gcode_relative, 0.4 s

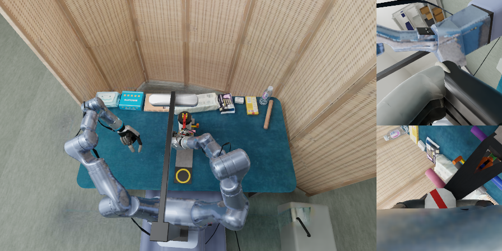R 384 -1 321, 77 -36 -53, -18 67 -72, 42, tips -11 99 123, -23 130 147, -29 85 92, -45 83 82, -60 78 70. L 276 235 323, -85 -51 -15, 35 -32 -88, 44, tips -1 89 121, 15 126 145, 19 65 66, 34 65 59, 50 71 53. Camera -83 -48 1322, 46 2 -89, 5 -100 0

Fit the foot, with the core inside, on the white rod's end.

T1 G91 G1 X0.2 Y0.9 Z-0.9 A-9.4 B0.2 C1.9 S0.0
T2 G91 G1 X0.0 Y0.0 Z0.0 A0.0 B0.0 C0.0 S50.4
